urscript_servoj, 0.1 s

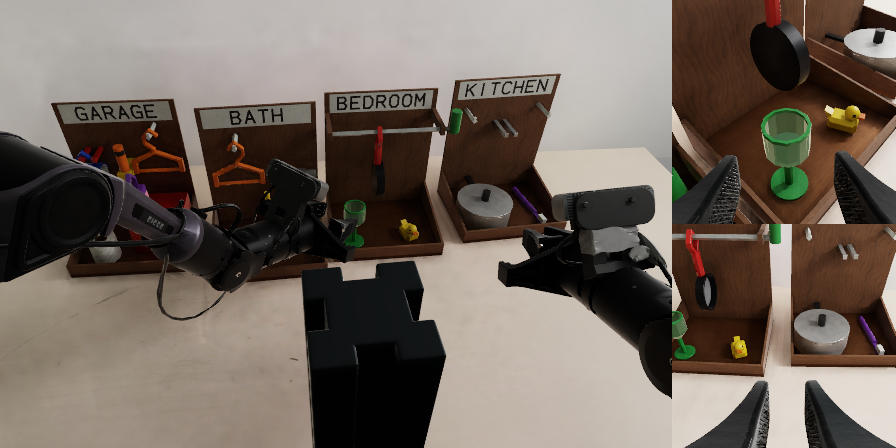R joints -1 54 -7 5 -23 -4, 277 -275 188, 93 9 -35, 9 -100 0, 19. L joints -37 126 -65 13 -39 -6, 444 -46 93, 69 -65 -33, -69 -73 -1, 52. Camera -132 -8 579, 76 -5 -65, -7 -100 0
servoj([-0.0125, 0.9463, -0.1146, 0.0833, -0.4036, -0.0677]) # right
rq_move(208) # right
servoj([-0.6488, 2.2012, -1.1333, 0.2291, -0.6736, -0.1108]) # left
rq_move(123) # left

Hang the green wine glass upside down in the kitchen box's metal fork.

rq_move(206) # right
servoj([-0.6474, 2.2125, -1.1462, 0.2498, -0.6593, -0.1241]) # left
rq_move(122) # left
